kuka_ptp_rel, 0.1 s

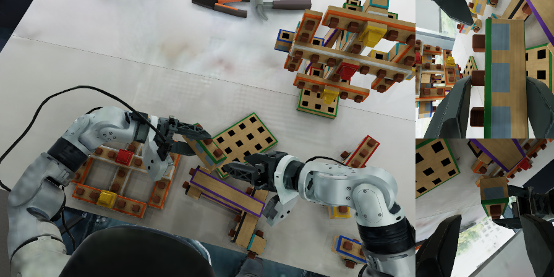R joints -51 -59 20 -7 -64 -71 7, 271 -49 147, 21 77 -60, -60 59 55, 55. L joints -50 51 -37 19 4 -53 -41, 302 32 121, 15 -91 -38, -37 31 -88, 43. Camera 90 -33 687, 37 9 -92, 24 -97 0

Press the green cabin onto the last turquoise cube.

R: PTP_REL {A1 -0.99, A2 0.44, A3 0.55, A4 -0.44, A5 -0.55, A6 -0.41, A7 0.48}
R: GRIP(55.6)
L: PTP_REL {A1 -1.07, A2 -0.87, A3 -0.45, A4 1.51, A5 0.75, A6 -1.71, A7 -0.29}
L: GRIP(0.0)
